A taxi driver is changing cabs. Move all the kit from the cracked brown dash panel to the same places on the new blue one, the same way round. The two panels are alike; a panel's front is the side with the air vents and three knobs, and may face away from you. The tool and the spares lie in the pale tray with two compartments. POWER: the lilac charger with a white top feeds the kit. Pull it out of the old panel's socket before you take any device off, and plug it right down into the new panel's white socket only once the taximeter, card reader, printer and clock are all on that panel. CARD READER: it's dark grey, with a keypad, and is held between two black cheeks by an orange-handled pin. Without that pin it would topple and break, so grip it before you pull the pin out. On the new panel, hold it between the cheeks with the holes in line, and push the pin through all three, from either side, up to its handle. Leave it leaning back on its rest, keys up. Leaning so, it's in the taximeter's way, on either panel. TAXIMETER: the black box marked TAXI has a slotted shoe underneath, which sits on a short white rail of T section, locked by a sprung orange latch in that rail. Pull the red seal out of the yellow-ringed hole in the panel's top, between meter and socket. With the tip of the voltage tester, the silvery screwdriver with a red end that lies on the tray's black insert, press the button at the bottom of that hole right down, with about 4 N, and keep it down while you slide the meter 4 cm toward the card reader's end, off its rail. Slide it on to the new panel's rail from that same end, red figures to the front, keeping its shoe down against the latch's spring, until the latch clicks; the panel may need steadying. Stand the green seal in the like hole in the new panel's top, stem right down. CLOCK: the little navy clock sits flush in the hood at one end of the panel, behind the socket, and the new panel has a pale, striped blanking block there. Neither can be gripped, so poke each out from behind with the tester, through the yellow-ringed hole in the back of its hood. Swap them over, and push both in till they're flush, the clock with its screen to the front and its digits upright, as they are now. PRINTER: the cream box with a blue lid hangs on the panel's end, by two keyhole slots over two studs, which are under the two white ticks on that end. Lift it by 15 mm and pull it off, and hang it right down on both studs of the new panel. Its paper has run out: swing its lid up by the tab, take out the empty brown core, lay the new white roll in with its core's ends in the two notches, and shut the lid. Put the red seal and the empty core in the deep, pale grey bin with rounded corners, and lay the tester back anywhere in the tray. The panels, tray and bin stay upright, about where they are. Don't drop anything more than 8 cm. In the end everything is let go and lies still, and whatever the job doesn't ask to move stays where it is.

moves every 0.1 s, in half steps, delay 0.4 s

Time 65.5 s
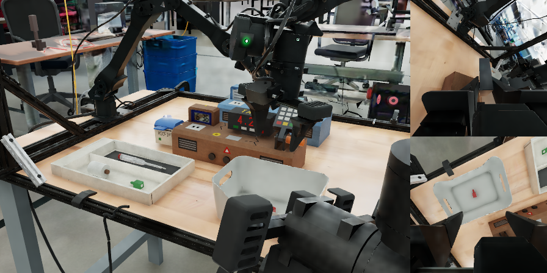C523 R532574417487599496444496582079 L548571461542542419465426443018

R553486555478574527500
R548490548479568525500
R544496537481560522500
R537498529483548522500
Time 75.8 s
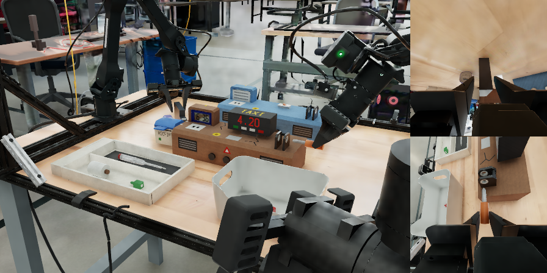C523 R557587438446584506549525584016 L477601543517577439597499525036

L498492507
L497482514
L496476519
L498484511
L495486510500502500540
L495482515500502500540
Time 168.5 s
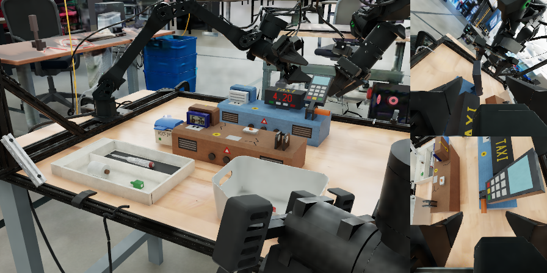C523 R582574491447584508553526580079 L572564516565524428461430441079

L500488500
L500486500
L501486502
L501488502
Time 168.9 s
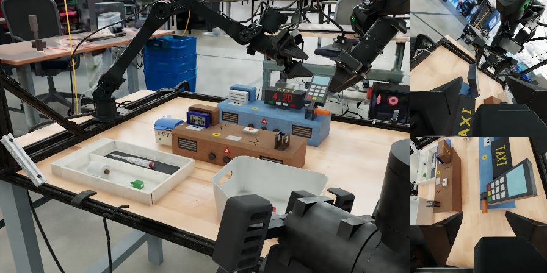C523 R582571491446584508553526580079 L572560516565524428461430441079

L500488500
L500488500
L498488501
L498488501
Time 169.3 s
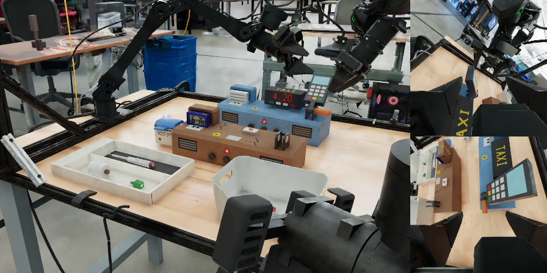C523 R582571491446584508553526581079 L572558516565524428461430441079

L500488500
L500490500
L500492500
L500494500
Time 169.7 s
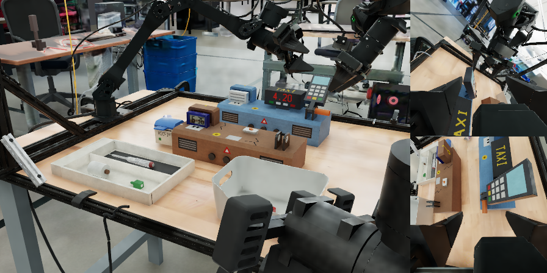C523 R582571491446584508553526581079 L572556516565524428461430441079

L501496502
hold
hold
hold
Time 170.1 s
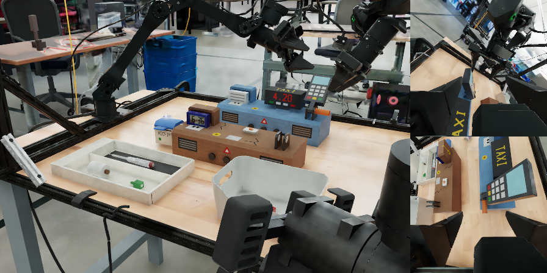C523 R582571491446584508553526581079 L572555516565524428461430441079

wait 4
L499498496499498503500
L492492486498496511500
L485484471493494522500
L475478456489490534500
L462470446488486541500
L448468441488482547500
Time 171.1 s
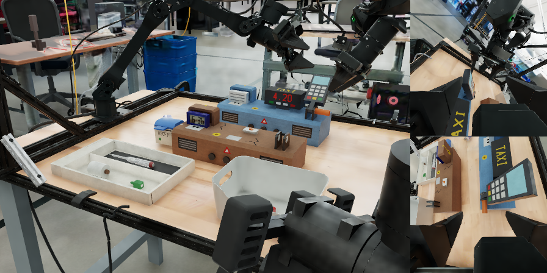C523 R582571491446584508553526581079 L572554515566525429462429440079

L434468439489480551500
L422468442490478553500
L412470448492474552500
L404474455494474552500
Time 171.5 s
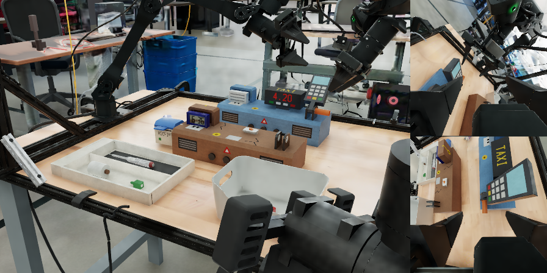C523 R582571491446584508553526581079 L566549506564536432485419443079

L402476467499474548500
L401480475501474542500
L409482485503476535500
L422486491502480527500
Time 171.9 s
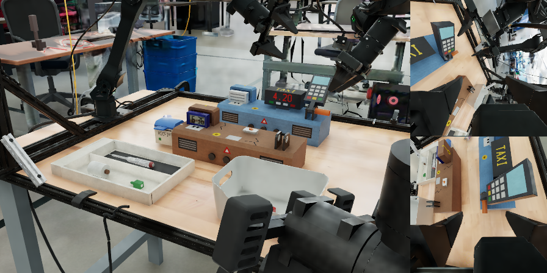C523 R582571491446584508553526581079 L550542494558554439524417449079

L441490497501484521500
L464496501502490512500
L485498501501496504500
hold
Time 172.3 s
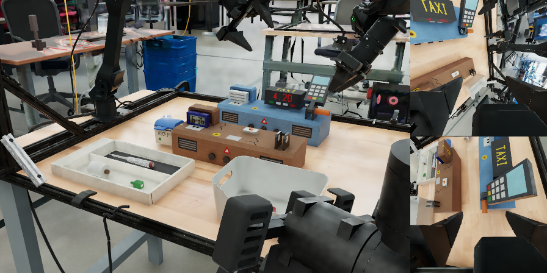C523 R582571491446584508553526581079 L531537489551570450553429455079

hold
hold
hold
hold
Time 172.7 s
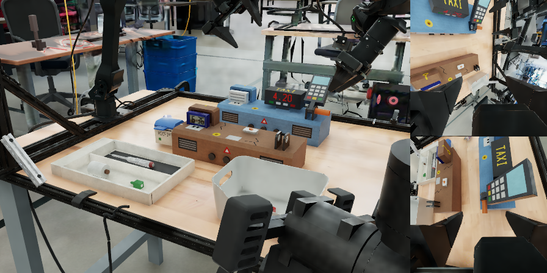C523 R582571491446584508553526581079 L525536489549574454561433457079

hold
L495514493503498507500
L480552480510494522500
L458596462524488536500
L433632459540482545500
L411640463556480545500
L402634477565480537500
L400610491567486526500
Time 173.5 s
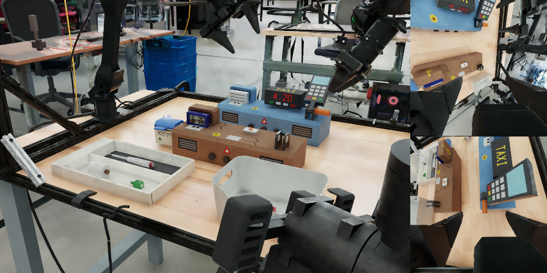C523 R582571491446584508553526581079 L522542486543580458567441455079

L413582503564492512500
L434552508553498504500
L462528506533500498500
L486510503513500499500
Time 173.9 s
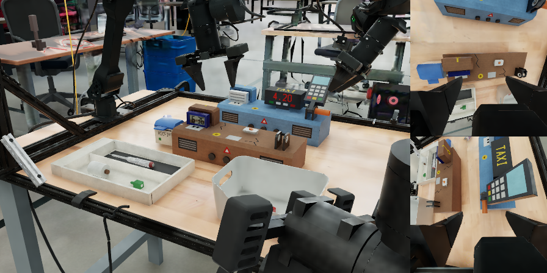C523 R582571491446584508553526581079 L504568480521598498585481450079

hold
hold
hold
hold
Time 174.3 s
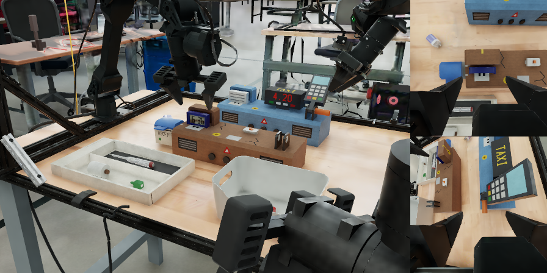C523 R582571491446584508553526581079 L492578480518594529586499448079

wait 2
L501512502502502499500
L502524506
L503532507504502499500
L501518504
L504516505
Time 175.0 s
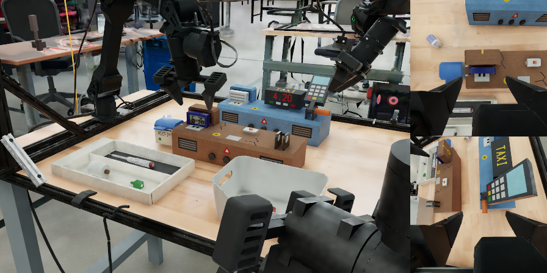C523 R582571491446584508553526581079 L492578481518594529586500449079

L505522507
L505526509
L502518506
L501510504
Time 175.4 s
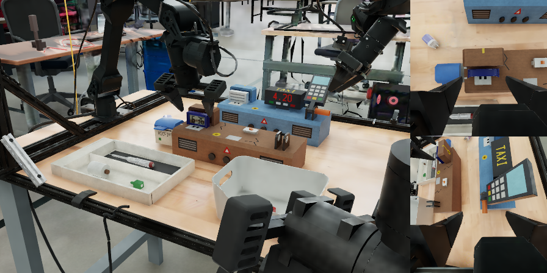C523 R582571491446584508553526581079 L492583482519593530585500447079

L501506502
L501506502
L501504502500500500460
L501502502500500500460
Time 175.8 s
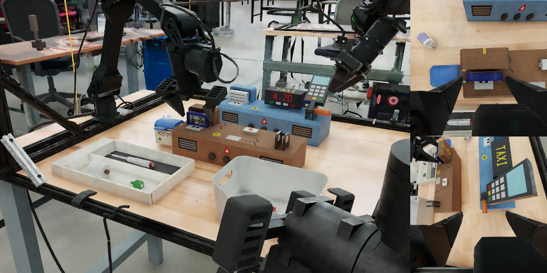C523 R582571491446584508553526581079 L493587483519593530585500447079

L501500502501500502460
L501500502501498502460
L501500502500498500460
L498500501500500500460
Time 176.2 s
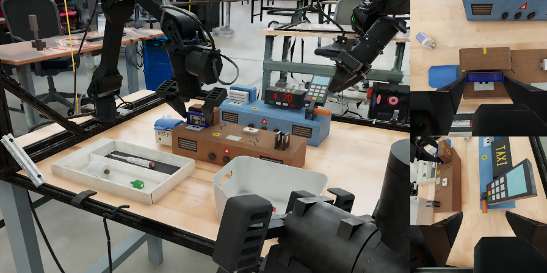C523 R582571491446584508553526581079 L493587483519593530585500447063

L498488501
L498476501
L500470500
L500468500
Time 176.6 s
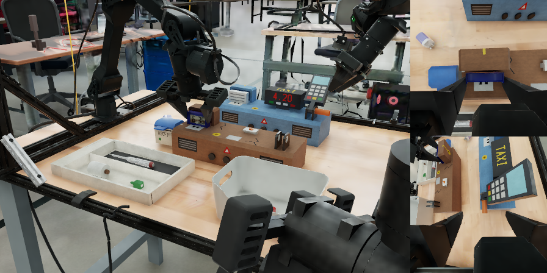C523 R582571491446584508553526581079 L493587483518593530585500447060

L500468500
L499468498
L499470496
L497470497
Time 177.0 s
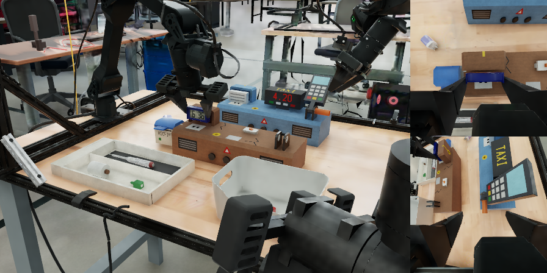C523 R582571491446584508553526581079 L493583483518593530585500447060

L497468497
L496468495
L499468496
L499474496
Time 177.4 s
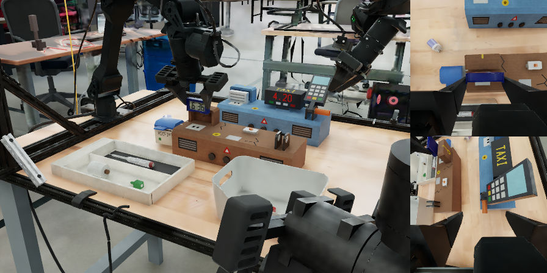C523 R582571491446584508553526581079 L493577483518593530585500447060

L499486498
L499496498
hold
hold
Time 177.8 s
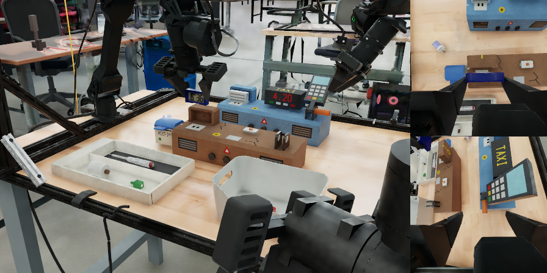C523 R582571491446584508553526581079 L493571482519593530585500447060

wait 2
L526492505492500495490
L584468519477502479490
L631440536469504465490
L615440538476504466490
L553468521489502483490
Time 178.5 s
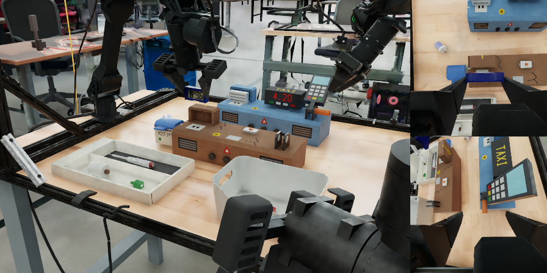C523 R582571491446584508553526581079 L493570482519594530585500448060

L510492503
hold
hold
hold
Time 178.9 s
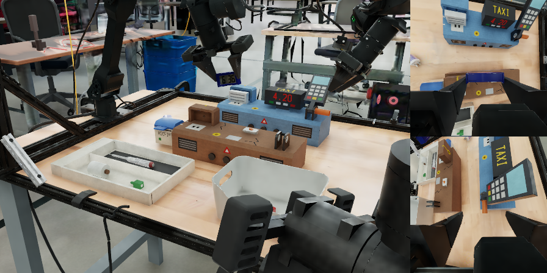C523 R582571491446584508553526581079 L513561488537592514582476448060

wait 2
L509520512503500503490
L525576544512498510490
L533638586520496520490
L523674613524496525490
L505660614520498525490
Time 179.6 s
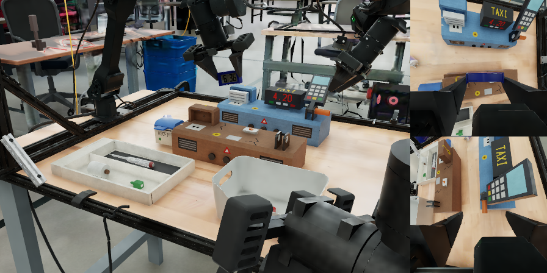C523 R582571491446584508553526581079 L514561488537592514582475448060

L494606581513498518490
L494546534505500509490
L498510505
L500500500
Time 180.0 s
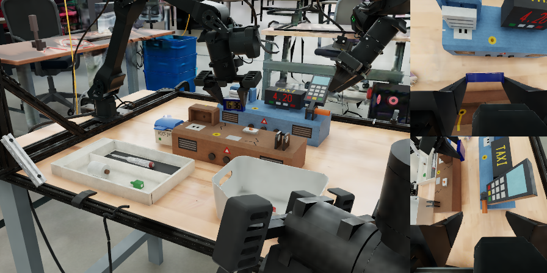C523 R582571491446584508553526581079 L518588506524594526585493448060

hold
hold
hold
hold
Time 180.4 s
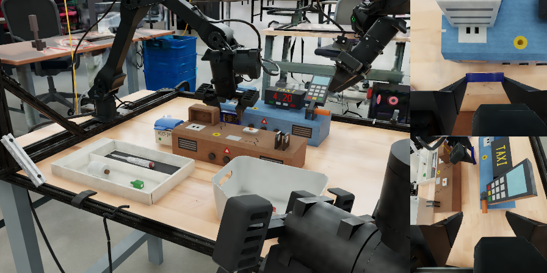C523 R582571491446584508553526581079 L517597513518594530585500448060

L500512500
L500524500
L502532499
L500532500
L500520500
L500512500
L500508500
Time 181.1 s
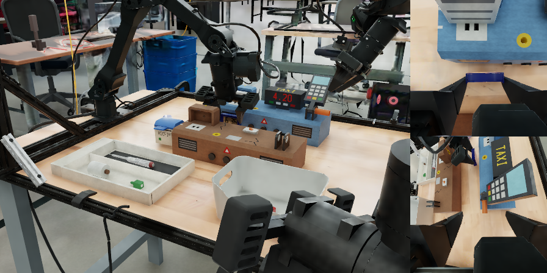C523 R582571491446584508553526581079 L517600513518594530585500448060

L498510501
L500508500
L500506500500498500520
L500502500500498500520
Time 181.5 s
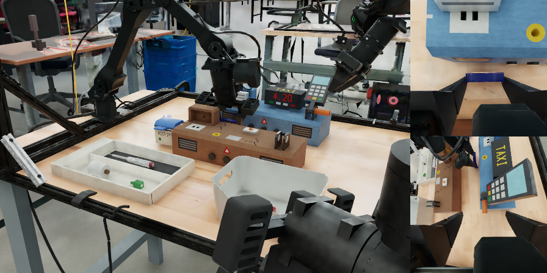C523 R582571491446584508553526581079 L517604513518594530585500448060

L500502500500500500518
hold
hold
hold
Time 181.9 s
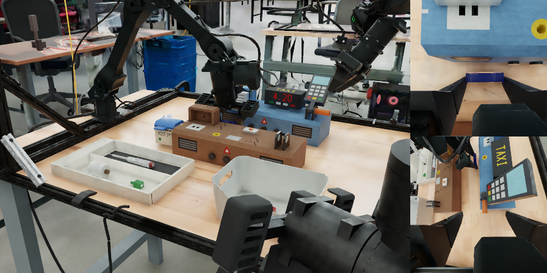C523 R582571491446584508553526581079 L517605513518594530586500448069

hold
L497488497
L495476493
L495470493
L499482496
L498482494
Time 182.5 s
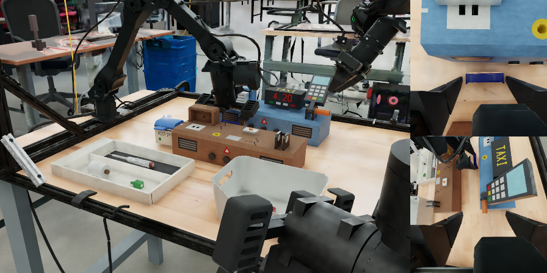C523 R582571491446584508553526581079 L517605513518594530586500448079

L495476491
L494470489
L495474493
L499472498
